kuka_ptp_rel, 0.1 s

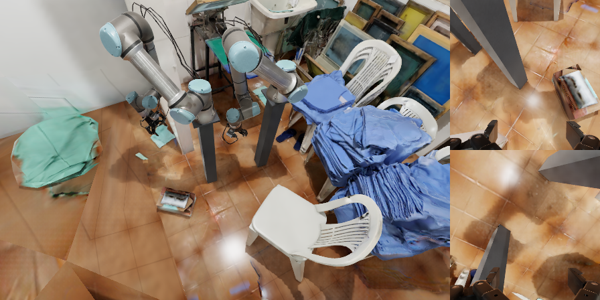R joints 176 -40 142 -177 -106 142, -40 29 -211, 27 -26 -93, 80 60 6, 88. L joints 133 -47 137 -158 -95 7, 135 521 -194, -22 -32 -92, -61 78 -13, 88. Camera -914 440 999, 52 -19 -83, -34 -94 0

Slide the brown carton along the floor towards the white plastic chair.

R: PTP_REL {A1 0.26, A2 0.49, A3 -0.26, A4 -0.33, A5 0.10, A6 0.49}
L: PTP_REL {A1 0.21, A2 0.53, A3 -0.31, A4 -0.14, A5 0.07, A6 0.05}
